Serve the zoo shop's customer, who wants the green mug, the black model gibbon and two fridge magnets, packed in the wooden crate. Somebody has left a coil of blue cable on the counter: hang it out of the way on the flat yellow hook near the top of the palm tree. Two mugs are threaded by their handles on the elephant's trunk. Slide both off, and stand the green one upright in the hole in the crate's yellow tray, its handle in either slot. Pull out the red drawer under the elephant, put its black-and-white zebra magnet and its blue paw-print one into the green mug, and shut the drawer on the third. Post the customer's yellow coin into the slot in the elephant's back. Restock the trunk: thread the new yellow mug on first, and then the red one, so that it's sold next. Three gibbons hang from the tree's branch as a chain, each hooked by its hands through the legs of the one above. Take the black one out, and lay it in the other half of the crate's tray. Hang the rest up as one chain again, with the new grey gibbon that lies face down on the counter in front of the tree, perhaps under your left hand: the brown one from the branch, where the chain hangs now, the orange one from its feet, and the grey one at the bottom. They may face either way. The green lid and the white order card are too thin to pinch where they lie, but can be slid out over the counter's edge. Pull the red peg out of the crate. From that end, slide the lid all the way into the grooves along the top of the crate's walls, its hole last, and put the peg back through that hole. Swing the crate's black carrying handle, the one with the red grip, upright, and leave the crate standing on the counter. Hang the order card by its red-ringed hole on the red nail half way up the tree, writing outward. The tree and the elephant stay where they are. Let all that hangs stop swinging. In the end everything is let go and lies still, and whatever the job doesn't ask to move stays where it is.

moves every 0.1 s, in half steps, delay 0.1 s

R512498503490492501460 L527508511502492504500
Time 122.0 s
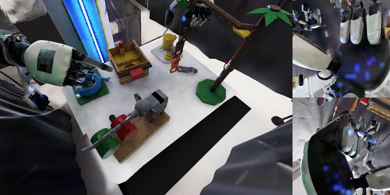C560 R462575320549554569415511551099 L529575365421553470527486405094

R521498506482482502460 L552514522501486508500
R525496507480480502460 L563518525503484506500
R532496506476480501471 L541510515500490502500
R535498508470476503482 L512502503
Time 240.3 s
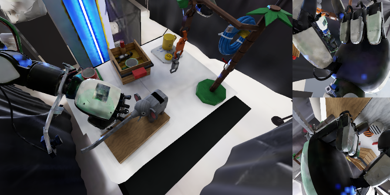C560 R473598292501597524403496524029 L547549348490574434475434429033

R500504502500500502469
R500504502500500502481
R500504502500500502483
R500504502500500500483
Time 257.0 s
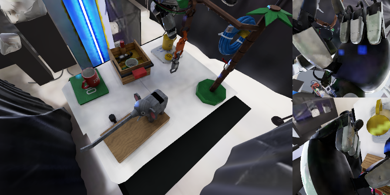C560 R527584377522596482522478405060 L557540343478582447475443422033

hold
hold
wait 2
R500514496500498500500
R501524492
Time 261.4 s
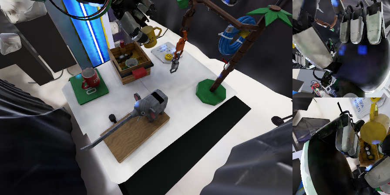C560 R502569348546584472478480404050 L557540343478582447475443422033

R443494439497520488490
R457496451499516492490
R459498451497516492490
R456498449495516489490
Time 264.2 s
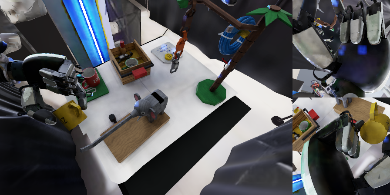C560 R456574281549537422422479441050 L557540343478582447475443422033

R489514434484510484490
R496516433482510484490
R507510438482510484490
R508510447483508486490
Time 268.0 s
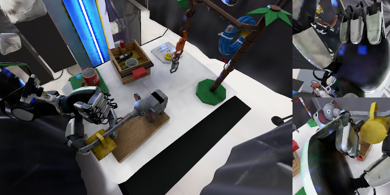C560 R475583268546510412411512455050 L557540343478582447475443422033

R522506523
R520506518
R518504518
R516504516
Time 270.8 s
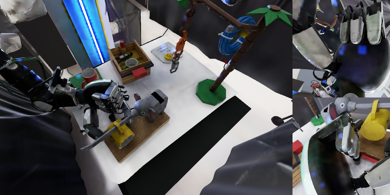C560 R481586275546511412411512455059 L557540343478582447475443422033

R500498500500500500505
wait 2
R486496518
R471492539
R464494550514500504500
R464498550525502507500
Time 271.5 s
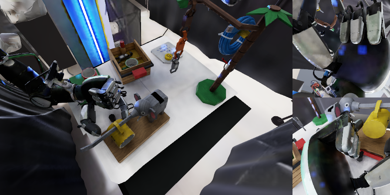C560 R478585280546511412411512455060 L557540343478582447475443422033

R472492537533504508460
R479488528537504508460
R481488522537504508465
R481488522535504508483
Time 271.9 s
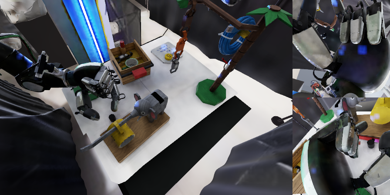C560 R474585287543534416410518461029 L557540343478582447475443422033

R481490522535504510494
R481492522537504510500
R481492522537504510500
R482492520535504510500
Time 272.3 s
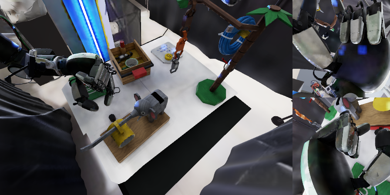C560 R471585292538558428408522468018 L557540343478582447475443422033

R481492522535502510500
R481492522535502510500
R481492522533504510500
R481492522533504510500
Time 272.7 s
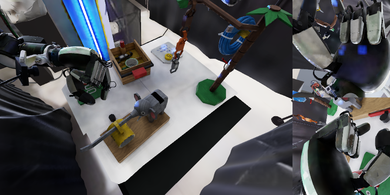C560 R467585297532578446406523477018 L557540343478582447475443422033

R481494524535504510500
R479494522533504510500
R477494522533504510500
R477494526535504510500
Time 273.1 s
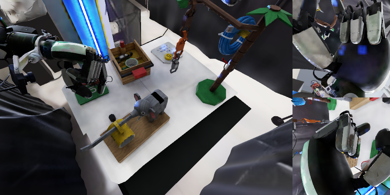C560 R464585303526591469404522486018 L557540343478582447475443422033

R477494526533504510500
R477494526533504510500
R475496527533502510500
R474496529533502510500
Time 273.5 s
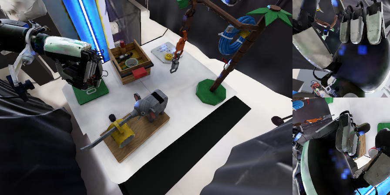C560 R459584310518598497402518495018 L557540343478582447475443422034

R472498531533504512500
R470500533533504512500
R470498535531504510500
R474498531525502507500
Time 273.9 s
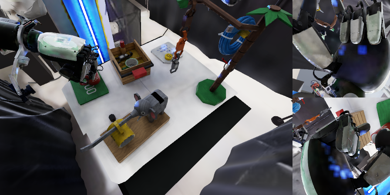C560 R455584317512597519401512501018 L557540343478582447475443422033

R479498526521502506500
R481500522518500504500
R484500518512500503500
R486500515510500503500
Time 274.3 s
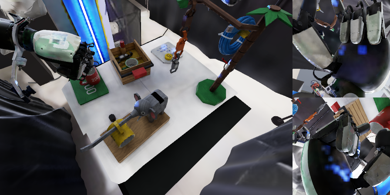C560 R450584323509594534400508504018 L557540343478582447475443422034

R490498513510502503500
R490500513510500503500
R490500513508500503500
R490500513508500501500
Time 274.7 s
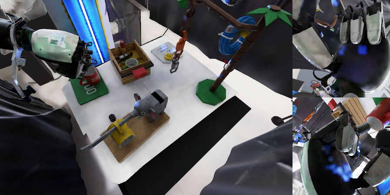C560 R449584325507591540400506505018 L557540343478582447475443422034

R493500509506502501500
R495500506
hold
hold
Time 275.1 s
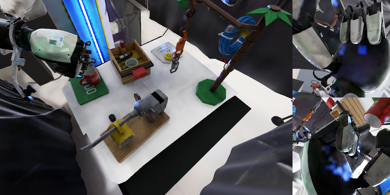C560 R448584326508590543400506506018 L557540343478582447475443422034

hold
R499504506500514500500
R499508512498528500500
R497516522504526502500
R497520526506516503500
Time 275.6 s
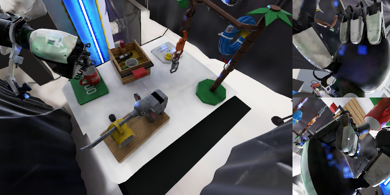C560 R448585326513591539402506517018 L557540343478582447475443422034

R500516516504510500500
R501516512
R501516506
R502518502
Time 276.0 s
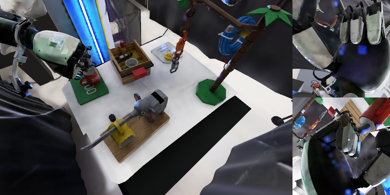C560 R448588329515590540403505523018 L557540343478582447475443422034

R500518500
R500518498
R500512500
R502506502
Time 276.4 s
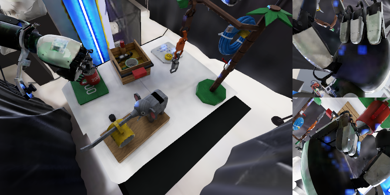C560 R448590329515590540403505523018 L557540343478582447475443422034

hold
R500502500500500500484
R500502500500500500484
R500500500500500500492
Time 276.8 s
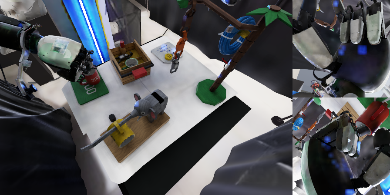C560 R448591329515590540403505523007 L557540343478582447475443422034

hold
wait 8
R502470500498498500500
R502440500
R498444482486490502500
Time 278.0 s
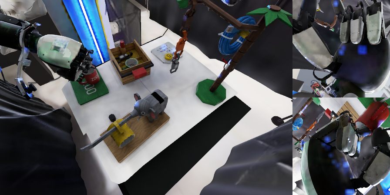C560 R448588329514590541403504522003 L557540343478582447475443422034

R490464465473484505500
R485484456471480509500
R487488456471476509500
R488490450467476508500
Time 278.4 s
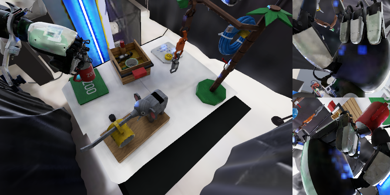C560 R446582325506595529400503509003 L557540343478582447475443422034

R488490448467476508500
R490490450469476508500
R492488449467476508500
R492488447467476506500
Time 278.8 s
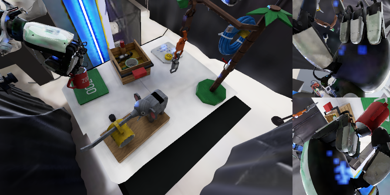C560 R444581317496599509400497491003 L557540343478582447475443422034

R494488447467476506500
R496490449469476506500
R500490452469474506500
R500490452469474506500
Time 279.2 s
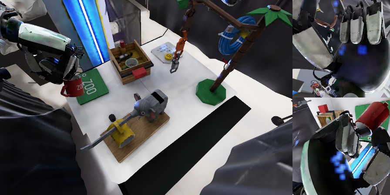C560 R442579308491599487404488476003 L557540343478582447475443422034

R502488450469472506500
R502488450469474506500
R504488448469474506500
R504490450471474507500
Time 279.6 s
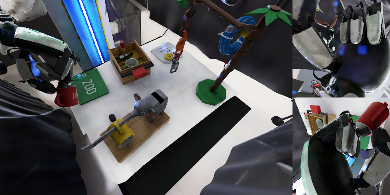C560 R442578299490593465410476463003 L557540343478582447475443422034

R508490451469472505500
R508490451469472506500
R507492453471474507500
R510490451471474507500
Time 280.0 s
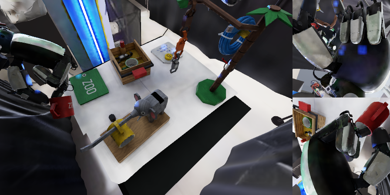C560 R442576289494583444420462453003 L557540343478582447475443422034

R510492451471476507500
R514492451471476507500
R515492453473476507500
R517492454471474507500
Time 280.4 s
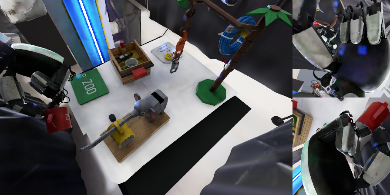C560 R444574279501569428431449449003 L557540343478582447475443422034

R518494452471474507500
R520494452471476507500
R522494452471476507500
R523496454471476507500
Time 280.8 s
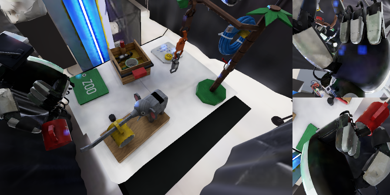C560 R447572270513554416443435450003 L557540343478582447475443422034

R525498455471476507500
R527498459473478505500
R524498465477482505500
R519498472481486504500
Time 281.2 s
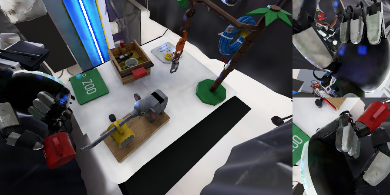C560 R451571262525537411454423455003 L557540343478582447475443422034

R512500483490492503500
R512500487492494501500
R514500487490494501500
R514498487490494501500
